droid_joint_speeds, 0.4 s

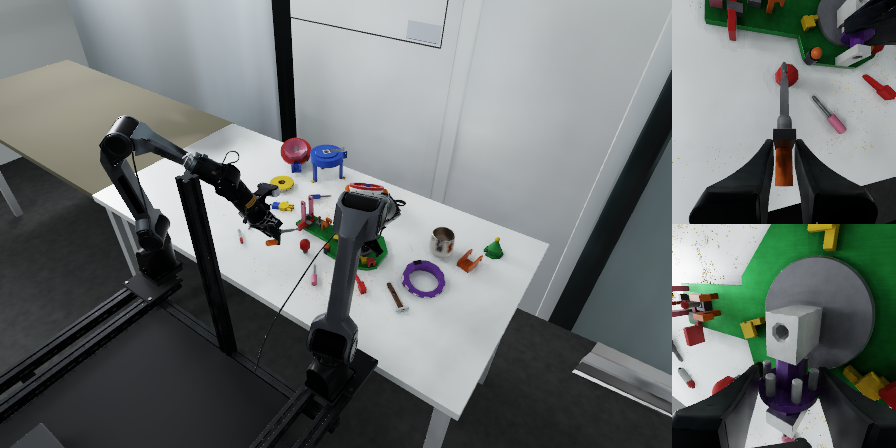R joints 15 120 -75 43 49 -11, 379 -85 54, 3 51 -86, -6 -86 -51, 48. L joints -50 80 -41 11 27 -56, 219 73 122, 35 -28 -89, -7 -96 27, 17. Camera -458 -636 948, 63 45 -63, 59 -81 1

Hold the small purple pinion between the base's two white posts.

[-0.01, 0.02, -0.02, -0.01, 0.02, 0.01, 0.64, -0.19, 0.22, 0.00, -0.57, -0.49, 0.29, 0.98]
